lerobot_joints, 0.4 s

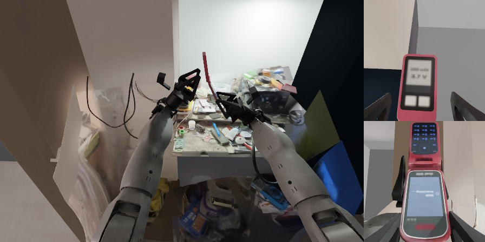R joints -43 -14 19 58 -54 1 77, 748 -71 254, 5 85 53, 100 -7 2, 52. L joints 45 0 -10 -58 58 3 76, 746 13 344, 0 -63 78, -100 4 2, 69. Torso joints -450. Base. Camera 153 60 574, 81 1 -58, 1 -100 0
{"right_j1.pos": -42.8, "right_j2.pos": -14.3, "right_j3.pos": 18.6, "right_j4.pos": 58.2, "right_j5.pos": -53.9, "right_j6.pos": 1.1, "right_j7.pos": 76.9, "right_grip.pos": 57, "left_j1.pos": 44.5, "left_j2.pos": -0.1, "left_j3.pos": -9.7, "left_j4.pos": -57.6, "left_j5.pos": 57.5, "left_j6.pos": 3.2, "left_j7.pos": 76.2, "left_grip.pos": 77, "t1.pos": -450.0, "forward.pos": 0.0, "left.pos": 0.0, "turn_left.pos": 0.0}

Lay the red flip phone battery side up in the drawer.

{"right_j1.pos": -42.5, "right_j2.pos": -13.2, "right_j3.pos": 18.0, "right_j4.pos": 57.5, "right_j5.pos": -54.9, "right_j6.pos": 2.0, "right_j7.pos": 77.2, "right_grip.pos": 46, "left_j1.pos": 47.3, "left_j2.pos": -0.2, "left_j3.pos": -12.8, "left_j4.pos": -53.0, "left_j5.pos": 61.4, "left_j6.pos": 1.0, "left_j7.pos": 78.6, "left_grip.pos": 76, "t1.pos": -450.0, "forward.pos": 0.0, "left.pos": 0.0, "turn_left.pos": 0.0}
